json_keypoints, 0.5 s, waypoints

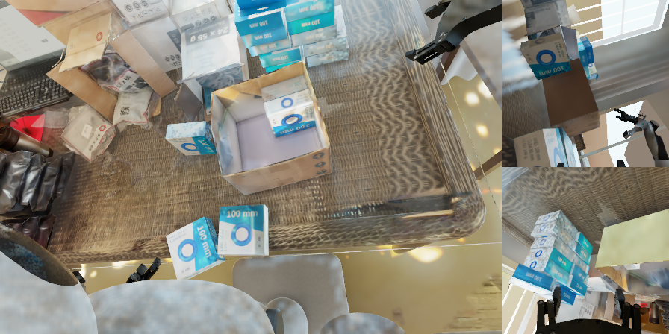R 470 -397 319, 47 44 -77, -83 51 -22, 69. L 135 227 101, 74 -67 10, -25 -13 96, 68. Camera 107 -211 718, 37 25 -89, -2 -96 -28
{"right": {"points": [413.9, -449.8, 410.9, 507.1, -419.8, 328.4, 432.6, -374.4, 309.2]}, "left": {"points": [47.0, 307.5, 88.0, 124.3, 221.7, 142.6, 146.4, 233.0, 58.5]}}

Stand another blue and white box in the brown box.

{"right": {"points": [414.0, -449.8, 411.0, 507.1, -419.9, 328.4, 432.6, -374.4, 309.2]}, "left": {"points": [-25.2, 263.4, 23.3, 76.7, 199.5, 67.2, 76.3, 200.0, -22.2]}}
